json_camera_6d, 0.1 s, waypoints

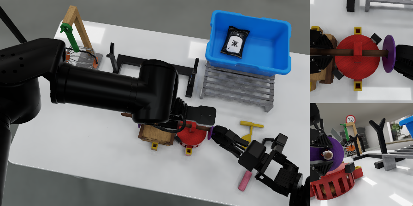R 203 94 828, -76 -53 37, -5 62 78, 26. L 72 68 833, 20 25 95, -18 96 -22, 12. Camera 896, 0 -39 -92
{"right": {"position": [0.203, 0.094, 0.828], "rotation": [0.645, -0.580, 0.497, -0.048, 0.618, 0.785], "gripper": 0.026}, "left": {"position": [0.072, 0.068, 0.833], "rotation": [0.962, 0.128, -0.240, -0.182, 0.959, -0.216], "gripper": 0.012}}

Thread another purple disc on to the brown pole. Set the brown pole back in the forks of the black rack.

{"right": {"position": [0.204, 0.094, 0.827], "rotation": [0.646, -0.582, 0.494, -0.054, 0.610, 0.791], "gripper": 0.046}, "left": {"position": [0.072, 0.068, 0.833], "rotation": [0.962, 0.128, -0.243, -0.183, 0.959, -0.218], "gripper": 0.000}}
